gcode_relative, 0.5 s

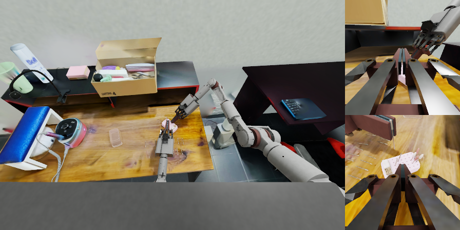R 584 -13 43, -31 63 -71, 90 44 1, 0. L 538 19 90, 100 -7 -4, -7 -100 1, 2. Base. Head 0 55. Camera 114 -3 774, 58 -1 -82, 0 -100 1

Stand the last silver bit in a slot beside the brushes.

T2 G91 G1 X-2.0 Y-4.1 Z-10.7 A0.0 B0.2 C0.0 S0.6
